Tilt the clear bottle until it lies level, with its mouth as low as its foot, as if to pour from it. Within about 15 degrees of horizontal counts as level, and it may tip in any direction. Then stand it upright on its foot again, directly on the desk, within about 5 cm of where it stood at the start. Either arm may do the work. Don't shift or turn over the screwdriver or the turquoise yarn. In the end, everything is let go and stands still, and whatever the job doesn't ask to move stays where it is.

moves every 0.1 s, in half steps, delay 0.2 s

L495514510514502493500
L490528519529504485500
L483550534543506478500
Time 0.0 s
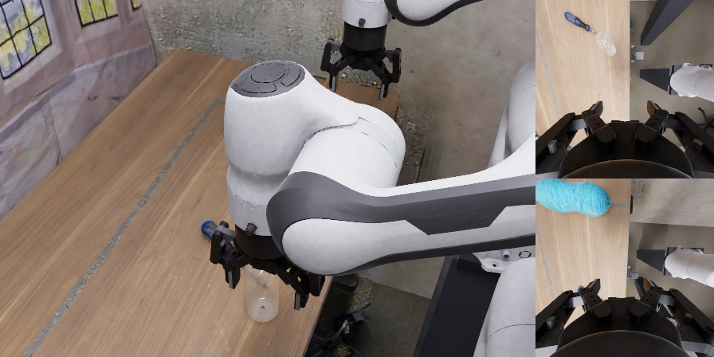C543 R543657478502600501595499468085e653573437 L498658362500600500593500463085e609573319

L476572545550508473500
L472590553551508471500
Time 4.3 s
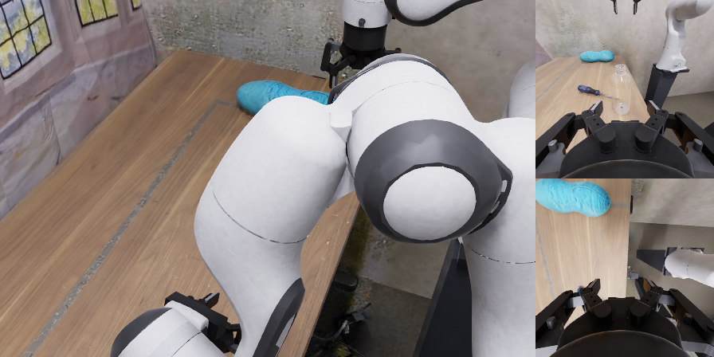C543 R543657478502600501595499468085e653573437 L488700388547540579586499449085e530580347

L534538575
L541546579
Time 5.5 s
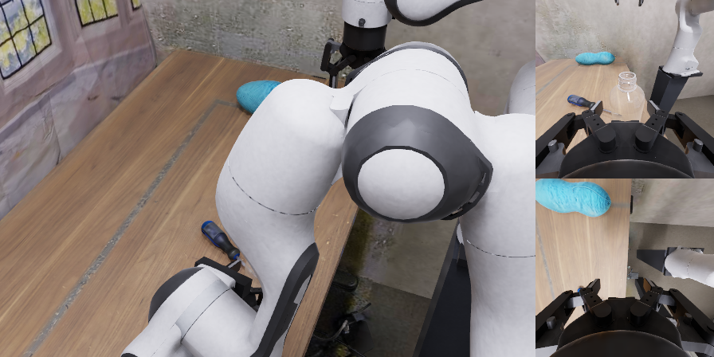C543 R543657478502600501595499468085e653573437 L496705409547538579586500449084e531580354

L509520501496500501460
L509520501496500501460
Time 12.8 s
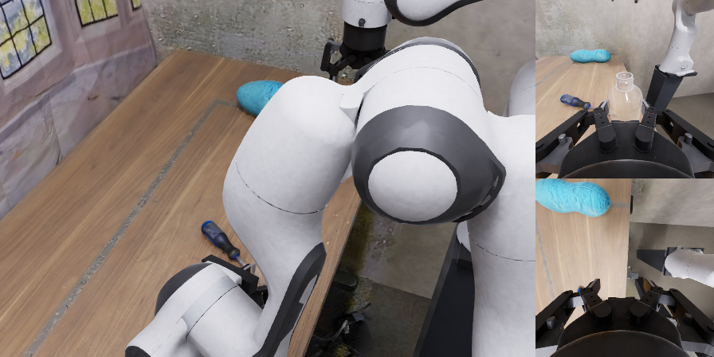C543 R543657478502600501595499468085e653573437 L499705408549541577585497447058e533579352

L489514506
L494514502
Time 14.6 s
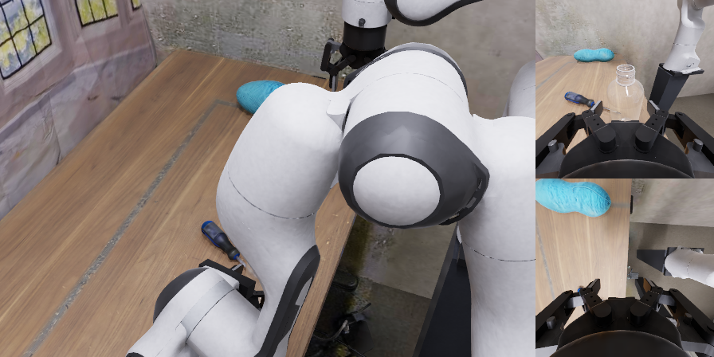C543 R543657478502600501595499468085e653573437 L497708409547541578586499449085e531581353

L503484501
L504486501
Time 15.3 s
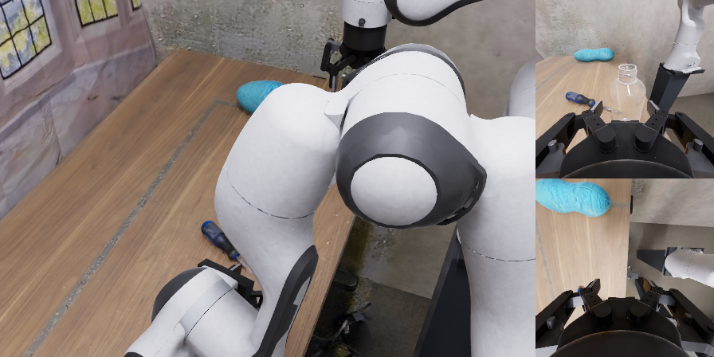C543 R543657478502600501595499468085e653573437 L496708410547541579586500449085e530581353

L471442432
L460422408
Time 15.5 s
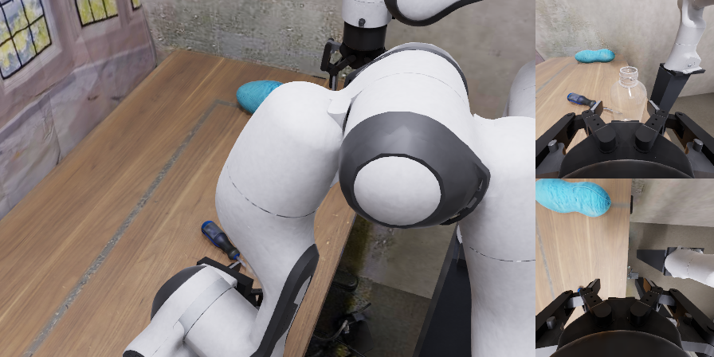C543 R543657478502600501595499468085e653573437 L495707410546540579586501449085e531580352

L456394401
L455374406
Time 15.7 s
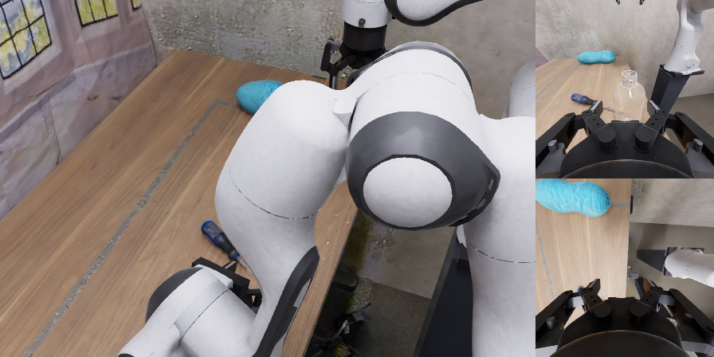C543 R543657478502600501595499468085e653573437 L493703406546540579586501450085e532579350

L472406434
L489444459
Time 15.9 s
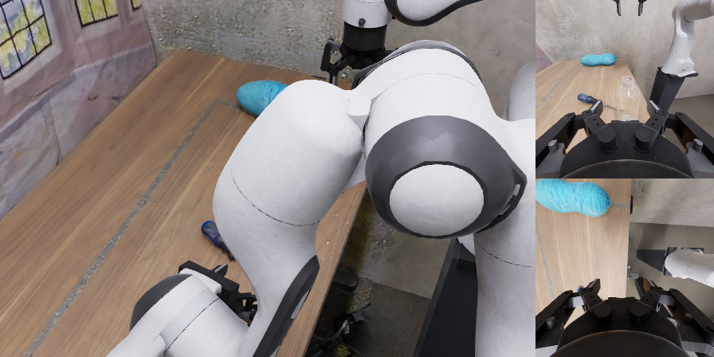C543 R543657478502600501595499468085e653573437 L490696400545539580587501450085e535576346

L504484477495504498500
L512508485494506496500
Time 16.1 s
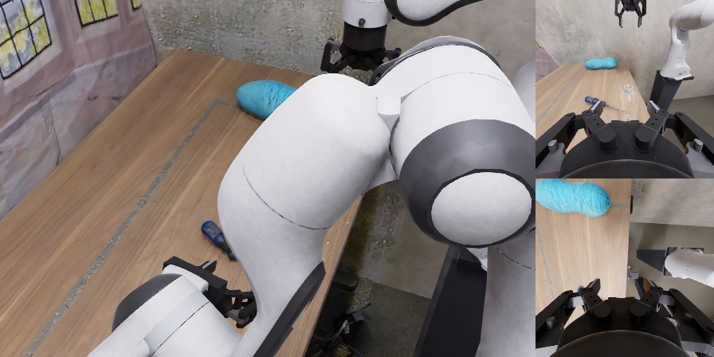C543 R543657478502600501595499468085e653573437 L486687395544539581587502451085e539574342

L514518484494506496500
L514518484494506496500
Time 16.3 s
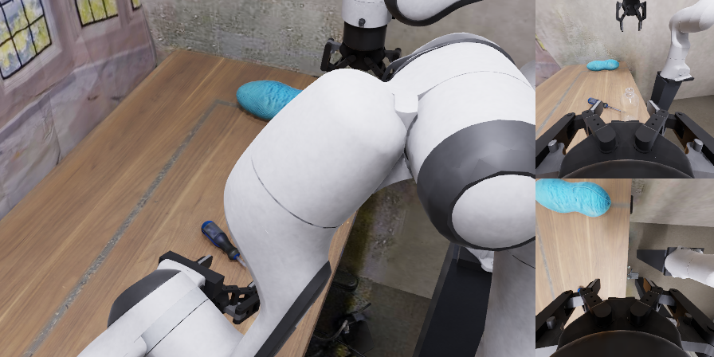C543 R543657478502600501595499468085e653573437 L485684395544539581587503452085e541573341

L509514488496504495500
L504512492
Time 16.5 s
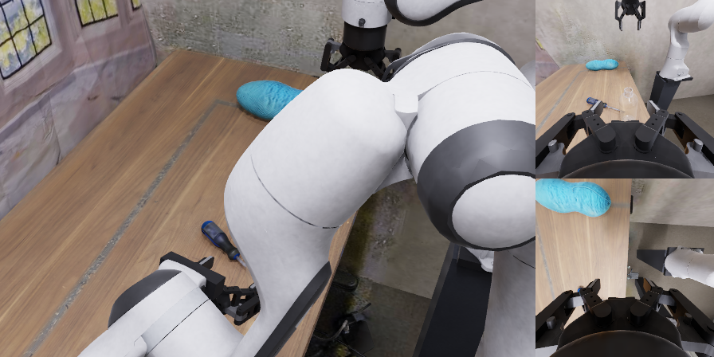C543 R543657478502600501595499468085e653573437 L486685394545540580587502451085e541573341

L498508494
L496508495
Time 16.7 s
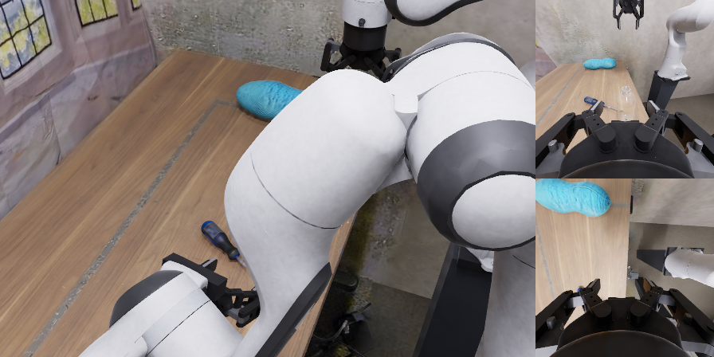C543 R543657478502600501595499468085e653573437 L487685394546540579586500450085e541573341

L494504496
L493502498
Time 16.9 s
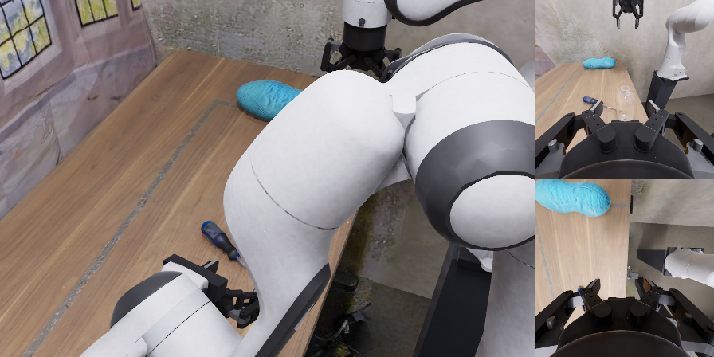C543 R543657478502600501595499468085e653573437 L488686393546540579586499450085e540573341

L493498498
L494498500
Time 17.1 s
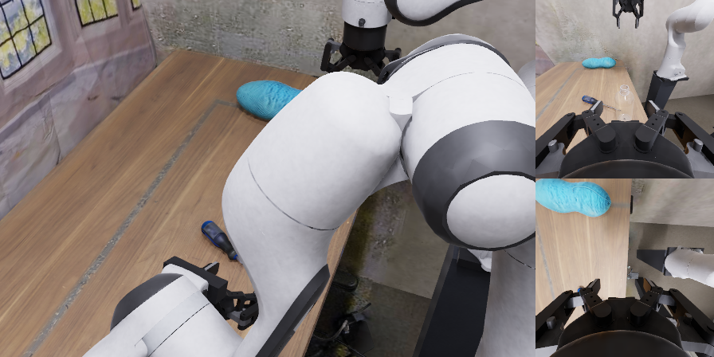C543 R543657478502600501595499468085e653573437 L488687393547540579586499450085e540573341

L494498500
hold
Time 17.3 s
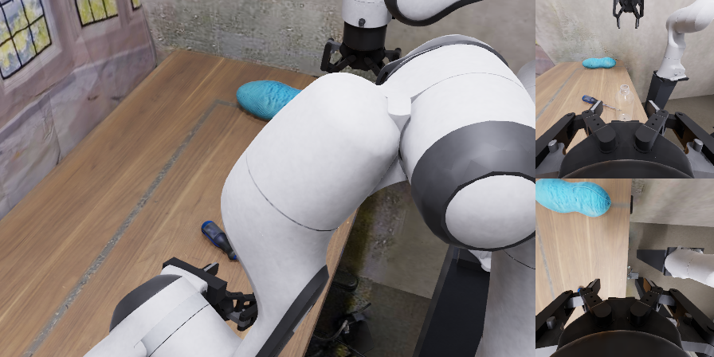C543 R543657478502600501595499468085e653573437 L488687393546540579586499450085e540573341

hold
hold
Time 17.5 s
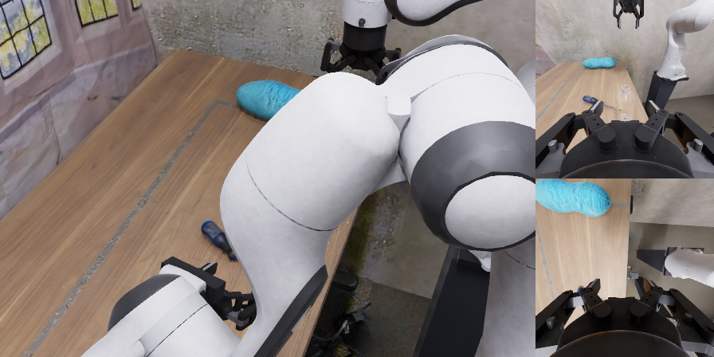C543 R543657478502600501595499468085e653573437 L487686393546540579586499450085e540573341

hold
hold
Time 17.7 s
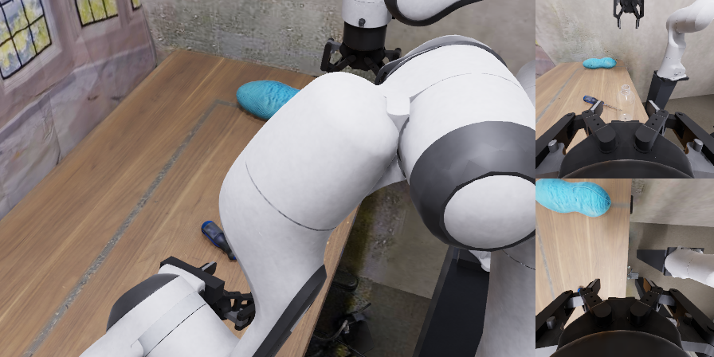C543 R543657478502600501595499468085e653573437 L487686393546540579586499450085e539573341

hold
hold
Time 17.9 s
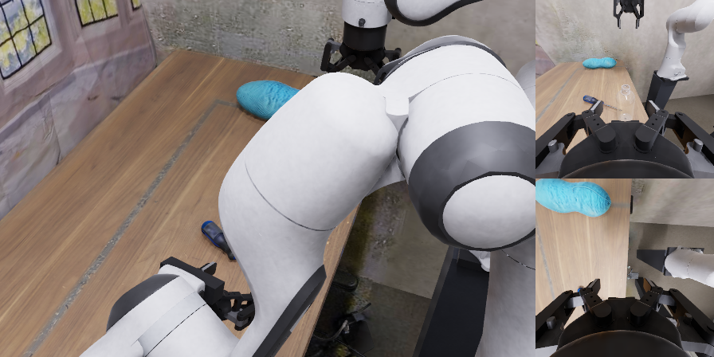C543 R543657478502600501595499468085e653573437 L487687393547540579586499450085e539573341

hold
hold
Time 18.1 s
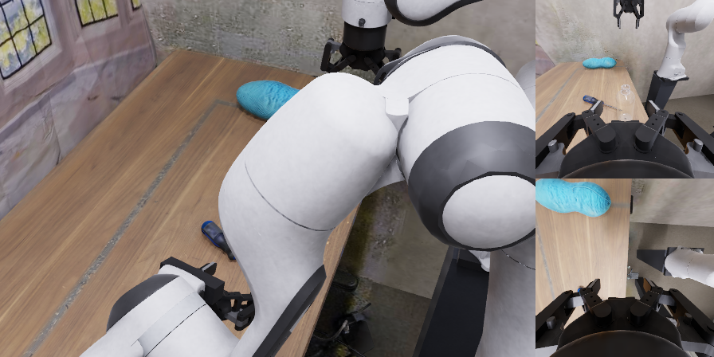C543 R543657478502600501595499468085e653573437 L487687393547540579586499450085e539573341

hold
hold
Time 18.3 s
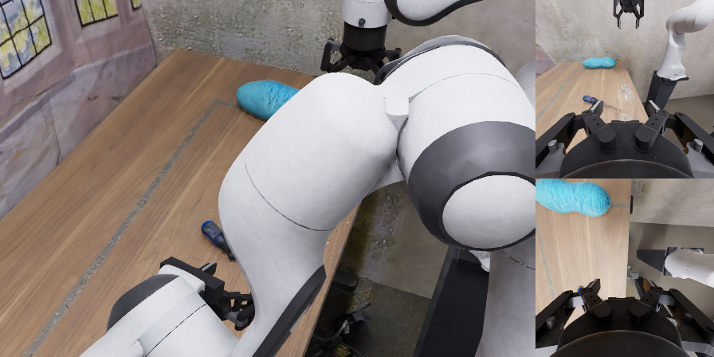C543 R543657478502600501595499468085e653573437 L487687393547540579586499450085e539573341

hold
hold
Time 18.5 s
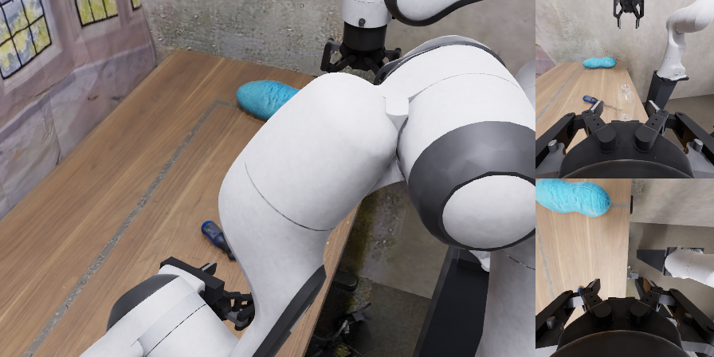C543 R543657478502600501595499468085e653573437 L487687393547540579586499450085e539573341

hold
hold
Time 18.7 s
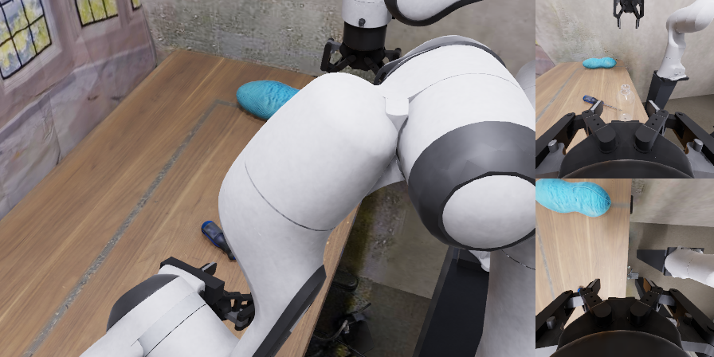C543 R543657478502600501595499468085e653573437 L487687393547540579586499450085e539573341

done
